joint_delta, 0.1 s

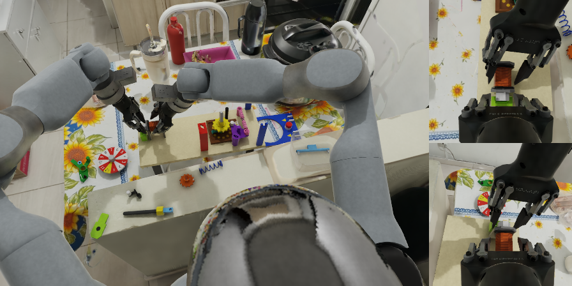R joints -139 -79 87 75 74 -23 -26, 600 114 228, 26 50 -83, 96 -6 27, 51. L joints 137 64 -77 -60 -55 15 68, 604 142 226, -2 -28 -96, -100 5 1, 44. Camera 4 48 1019, 51 -13 -85, -25 -97 0

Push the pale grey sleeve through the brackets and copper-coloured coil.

R506505501507501498498501 L495499500500501500506501
